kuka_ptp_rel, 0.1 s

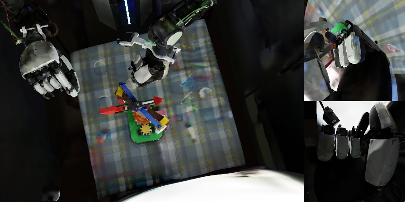R joints -41 -31 31 27 78 -74, 437 -197 289, 53 79 -31, -62 10 -78, 4, tips 40 89 68, 40 58 74, 22 77 8, 37 76 -6, 51 75 -20. L joints 6 -80 59 9 74 -111, 420 -59 134, 77 -57 -30, -20 23 -95, 5, tips 44 -83 64, 42 -50 66, 27 -70 9, 41 -69 -5, 55 -66 -17. Camera 666 -52 1104, -19 5 -98, 23 97 0

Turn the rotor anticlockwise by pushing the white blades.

R: GRIP(1.9)
L: PTP_REL {A1 0.06, A2 -0.68, A3 0.10, A4 0.47, A5 0.11, A6 -1.02}
L: GRIP(2.1)
